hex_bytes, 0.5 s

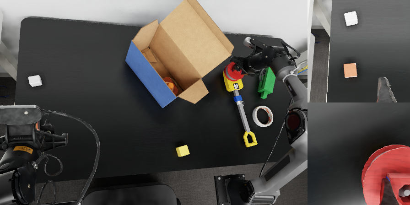R 556 765 367, 7 98 21, 95 0 -30, 36. L -131 581 80, -4 82 56, 100 0 7, 38. Camera 850, 24 94 25, 97 -25 0

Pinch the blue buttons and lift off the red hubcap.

8047F7801800800800FFF8008008008008008009E4
